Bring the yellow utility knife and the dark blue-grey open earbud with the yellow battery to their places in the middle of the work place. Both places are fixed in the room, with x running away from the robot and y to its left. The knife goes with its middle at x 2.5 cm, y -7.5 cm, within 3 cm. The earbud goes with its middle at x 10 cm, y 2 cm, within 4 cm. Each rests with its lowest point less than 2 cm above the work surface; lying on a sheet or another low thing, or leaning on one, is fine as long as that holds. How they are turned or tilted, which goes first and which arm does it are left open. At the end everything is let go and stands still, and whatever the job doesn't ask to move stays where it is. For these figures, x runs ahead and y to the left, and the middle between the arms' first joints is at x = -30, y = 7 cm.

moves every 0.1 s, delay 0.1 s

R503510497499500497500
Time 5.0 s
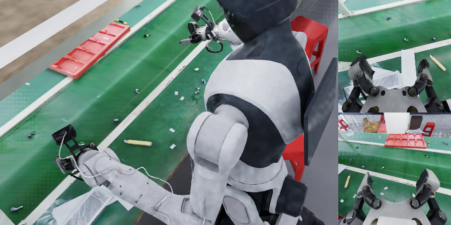C549 R513709545408528528530504595121e610734474 L416734401444557559573501568120e521727339

R506519495498500494500
R508526493497500491493
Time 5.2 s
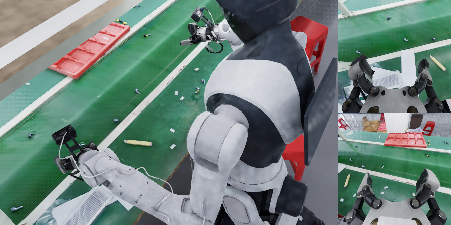C549 R513711544409530527530504595121e610734473 L416734401444557559573501568120e521727339

R508527492496501490493
R509528492496501488490
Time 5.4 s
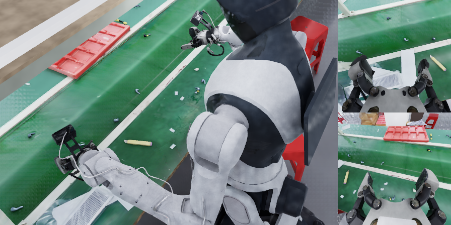C549 R515716543411537527531504595117e612733473 L416734401444557559573501568120e521727339

R509528491496500487493
R509527491495500485489
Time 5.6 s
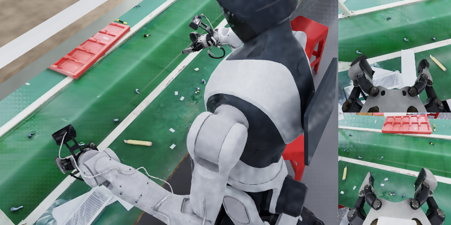C549 R517722541415546526532505595112e613733473 L416734401444557559573501568120e521727339

R508527491495500484492e515492520
R507525492495500483488e517489527
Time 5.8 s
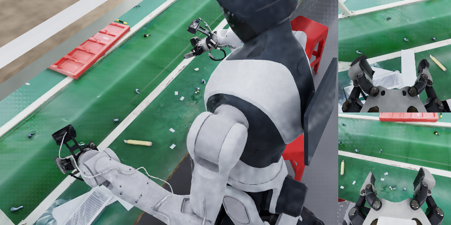C549 R519728540421556525533505594105e615732475 L416734401444557559573501568120e521727339

R509529492495500482492
R509528492494500482488
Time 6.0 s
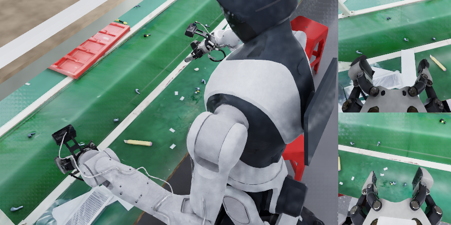C549 R521734538429566523534504594099e618730480 L416734401444557559573501568120e521727339

R508527492494500482492e508485534
R507525493494500482488e509481539
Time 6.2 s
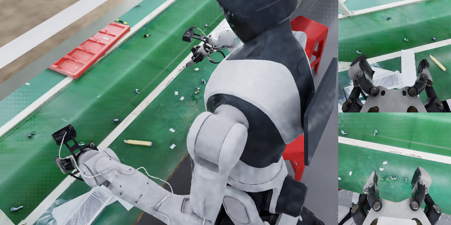C549 R523740536438576520535505594092e618729485 L416734401444557559573501568120e521727339

R510528493495500480491
R508527493495500482488
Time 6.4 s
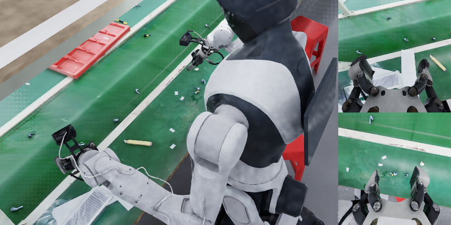C549 R525745535449584516536504593085e620724493 L416734401444557559573501568120e521727339

R510527494495500482492e507460551
R511527495495500482490e500460547
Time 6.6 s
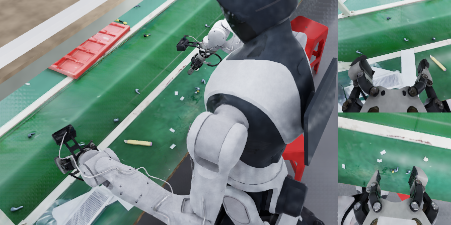C549 R526751533460591512537504593078e622718502 L416734401444557559573501568120e521727339

R511527497496500482493
R509526495496500484495
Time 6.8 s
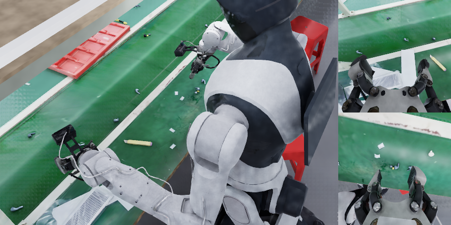C549 R528757531472596509538503593072e621711511 L416734401444557559573501568120e521727339

R508523495496500487500
R505515498498500492500
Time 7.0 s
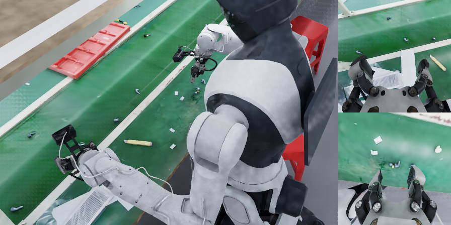C549 R530762530482598506538502592070e619707516 L416734401444557559573501568120e521727339

R504512499499500494500
R505511498498501494500e492490510
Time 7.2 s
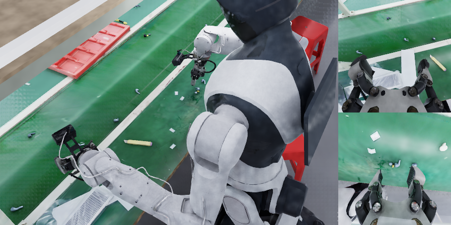C549 R531765529487599504538501592070e617705518 L416734401444557559573501568120e521727339

R505511498498501494500e493490509
R503508501499500496500
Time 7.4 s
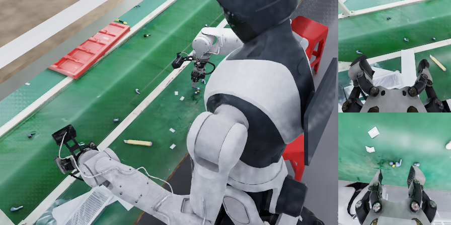C549 R532768528492600502539501592070e615703519 L416734401444557559573501568120e521727339

R501505500499500497500
R501505499
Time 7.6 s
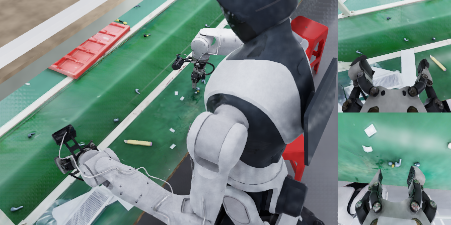C549 R533769528494600502539501592070e614702520 L416734401444557559573501568120e521727339

R502506498499500497500e495491507
R502507498499500496500e493489509
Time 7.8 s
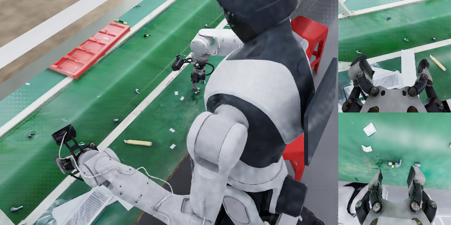C549 R533770527496600501539501592070e613702521 L416734401444557559573501568120e521727339

R502506502500500496500
R501503501
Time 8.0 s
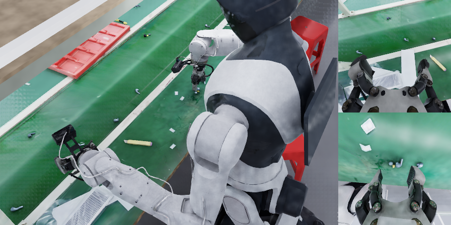C549 R534772527499600500539500592070e612700522 L416734401444557559573501568120e521727339

hold
Re499493504
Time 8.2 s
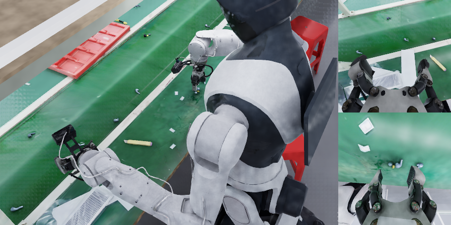C549 R534772527500600500539500592070e611700523 L416734401444557559573501568120e521727339

Re499493504
R500499502
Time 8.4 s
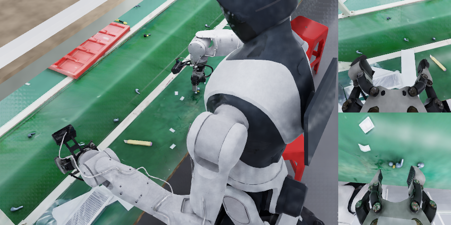C549 R534772527500600500539500592070e611699523 L416734401444557559573501568120e521727339

hold
hold
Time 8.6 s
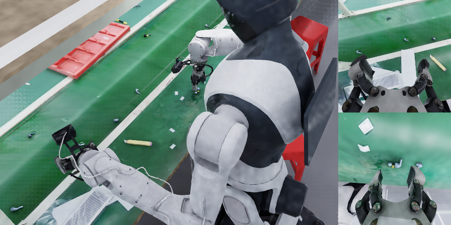C549 R534772528500600500539500592070e611699523 L416734401444557559573501568120e521727339

hold
hold
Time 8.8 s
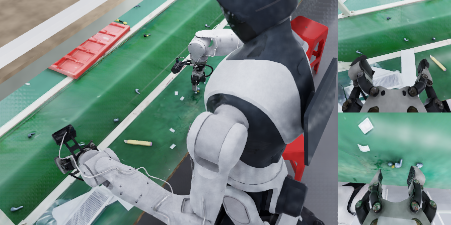C549 R534772527500600500539500592070e611699523 L416734401444557559573501568120e521727339

hold
hold
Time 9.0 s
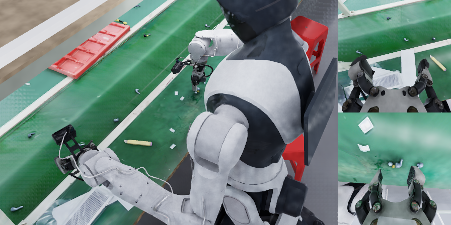C549 R534772527500600500539500592070e611699523 L416734401444557559573501568120e521727339

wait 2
R501506500
R502512500
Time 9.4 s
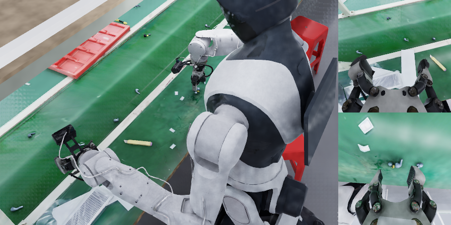C549 R534772527500600500539500592070e611699524 L416734401444557559573501568120e521727339

R504516499
R504517498e499495503
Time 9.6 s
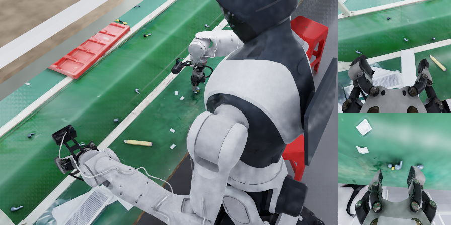C549 R534775528499600500539500592070e611699523 L416734401444557559573501568120e521727339

R503514498500500499489e498493505
R503509502500500499489
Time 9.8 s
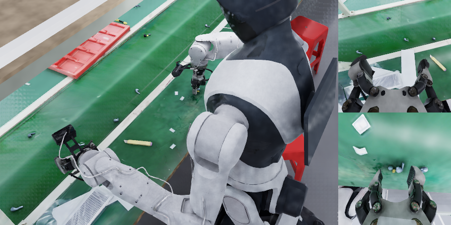C549 R534778527499600500539500592068e611698524 L416734401444557559573501568120e521727339

R501504502500500500460
R501502501500500500460
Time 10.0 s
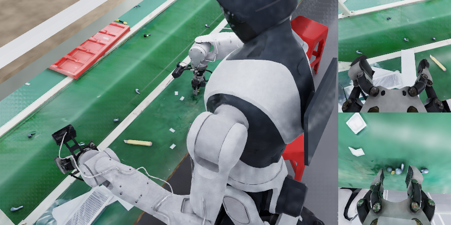C549 R535779527500600500539500592054e611698524 L416734401444557559573501568120e521727339

R501501499500500500460
R501501499500500500462
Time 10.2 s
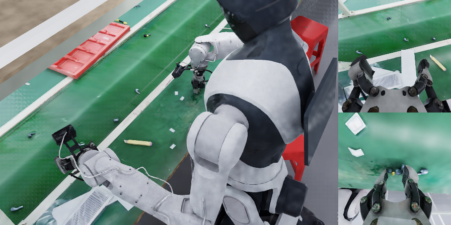C549 R535779527500600500539500592040e611698524 L416734401444557559573501568120e521727339

R501501499500500500462
R501501499500500499462
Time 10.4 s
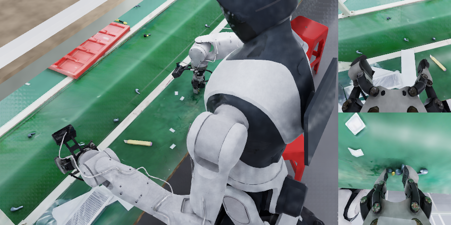C549 R535779527499600500539500592040e611698524 L416734401444557559573501568120e521727339

R501494499
R500488500
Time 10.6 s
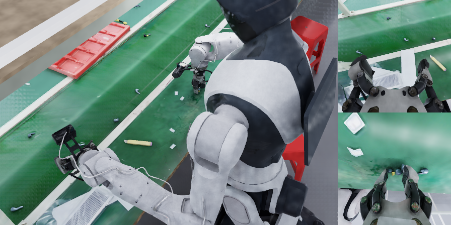C549 R535779527500600500539500592040e611697524 L416734401444557559573501568120e521727339

R495480498
R493476495e497486508
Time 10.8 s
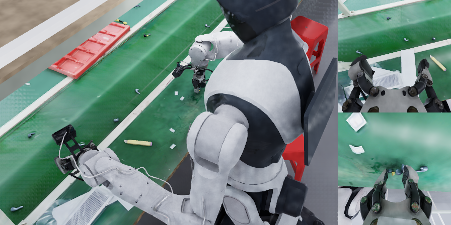C549 R535777527501600500539500592040e611696525 L416734401444557559573501568120e521727339

R493484497e497488507
R497493502
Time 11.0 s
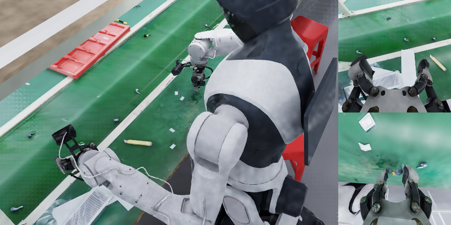C549 R534773525501600500539500592040e610695526 L416734401444557559573501568120e521727339

hold
hold
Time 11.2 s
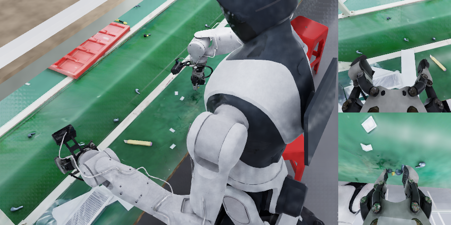C549 R534772526500600500539500592040e610694526 L416734401444557559573501568120e521727339

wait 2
R493499493500499501490
R486500486
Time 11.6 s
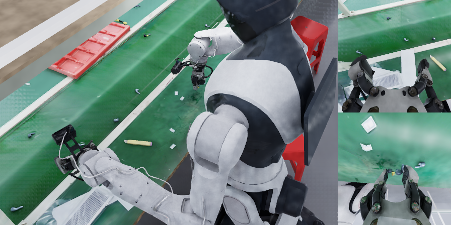C549 R533772525500600500539500592040e609694526 L416734401444557559573501568120e521727339

R481500480500496500490
R480500479500494500490e479501503
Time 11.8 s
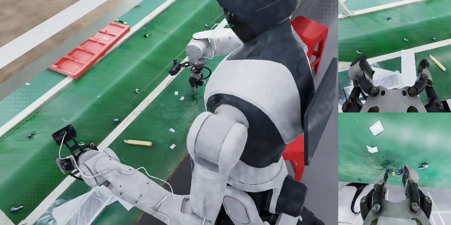C549 R530772522500600500538500592040e607695526 L416734401444557559573501568120e521727339

R480499479500493500490e478498504
R480499482500492500490
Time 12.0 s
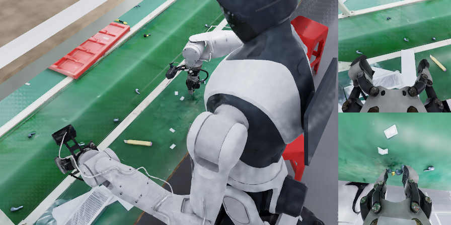C549 R526772517500600500534500594040e603696526 L416734401444557559573501568120e521727339

R480499482500491500490
R481500481500491500490
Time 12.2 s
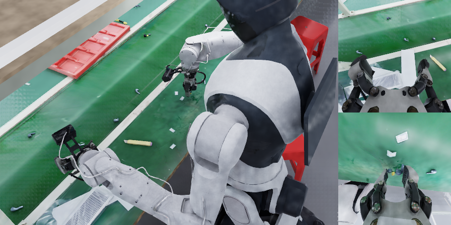C549 R522772514500600500528500596040e599696526 L416734401444557559573501568120e521727339

R480500480500490500490e474495501
R480500480500489500490e473492502
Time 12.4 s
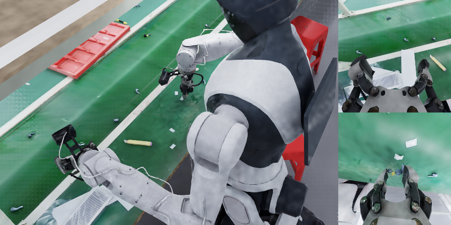C549 R519772509500600499522501598040e594697526 L416734401444557559573501568120e521727339

R479499483501488500490
R480499481501488500490
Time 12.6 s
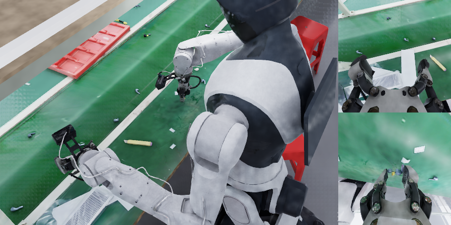C549 R515772505500600500514500599040e589695526 L416734401444557559573501568120e521727339

R481500480500488500490
R480500480500488500490e472492498
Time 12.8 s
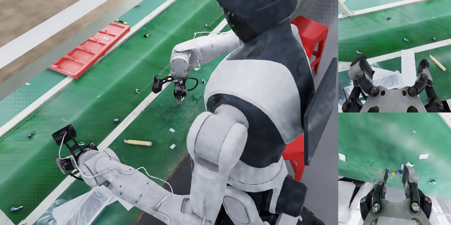C549 R511772501499600500505500600040e584696525 L416734401444557559573501568120e521727339

R480500482501488500490e470488498
R479499483501488500490
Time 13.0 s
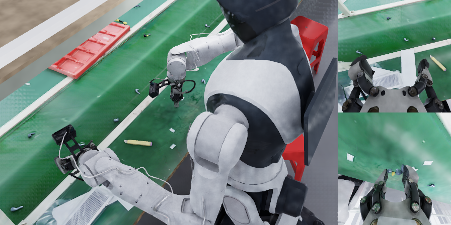C549 R507772496500600499497501600040e579695525 L416734401444557559573501568120e521727339

R480499482500489500490
R481500480500490500490
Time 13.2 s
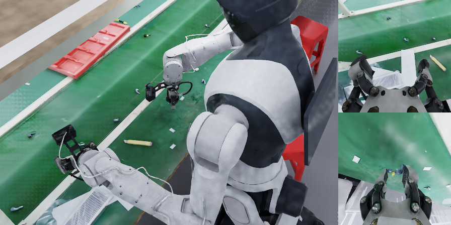C549 R503772493499600500488500599040e574693523 L416734401444557559573501568120e521727339

R481500481501491499490e471489492
R480500481501492499490e470486491
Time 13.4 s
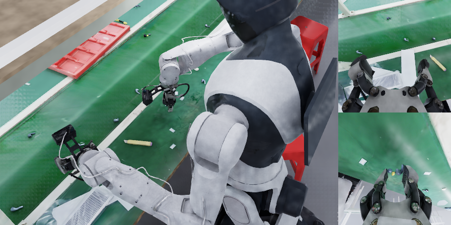C549 R499772488500600499482501598040e569693521 L416734401444557559573501568120e521727339

R478498483501493501490
R479499481500494501490
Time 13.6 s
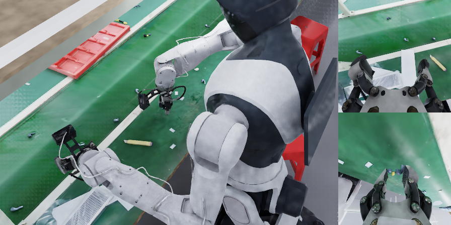C549 R495772484500600500476500597040e563691519 L416734401444557559573501568120e521727339

R482503482500496500490
R485505485500497500490e478491488
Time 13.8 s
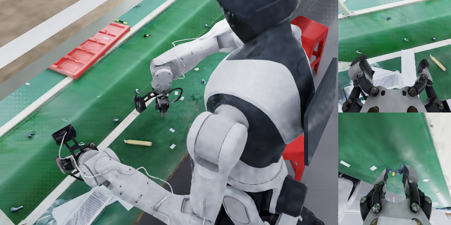C549 R491772480499600500473500596040e559690517 L416734401444557559573501568120e521727339

R489506489e481489491
R492506497
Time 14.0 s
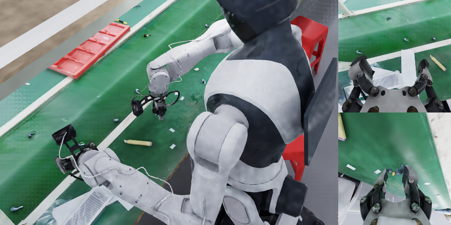C549 R489773477499600499471501596040e555689515 L416734401444557559573501568120e521727339

R495508498
R497509498
